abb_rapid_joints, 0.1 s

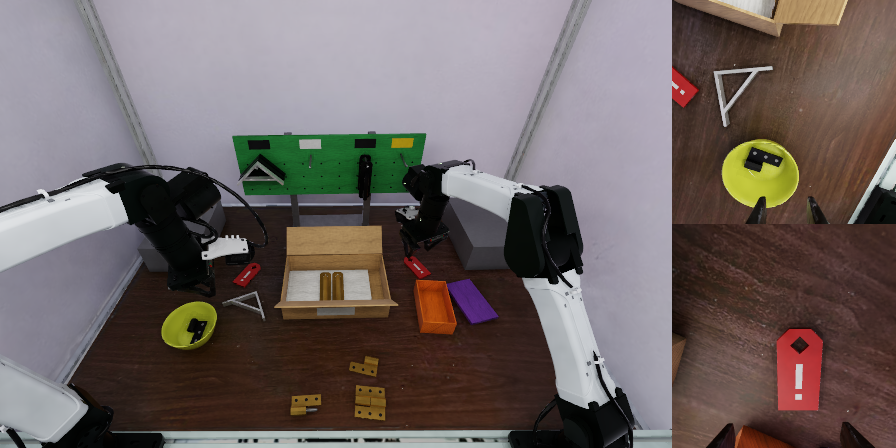R joints 22 135 121 -71 -1 -4, 445 -221 75, 7 5 -100, 44 -90 -1, 62. L joints -31 83 77 -75 6 39, 228 243 188, 8 -17 -98, -95 -32 -2, 24. Camera -162 2 664, 77 0 -63, 0 -100 0
T_ROB_R: MoveAbsJ [21.9,134.6,120.9,-70.8,-1.5,-4.1], vmax, fine, tool0;
T_ROB_R: g_MoveTo 61.8;
T_ROB_L: MoveAbsJ [-31.1,83.2,76.9,-74.6,5.8,39.3], vmax, fine, tool0;
T_ROB_L: g_MoveTo 24.0;

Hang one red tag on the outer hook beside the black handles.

T_ROB_R: MoveAbsJ [20.8,136.8,118.6,-70.0,-0.8,-4.8], vmax, fine, tool0;
T_ROB_R: g_MoveTo 61.9;
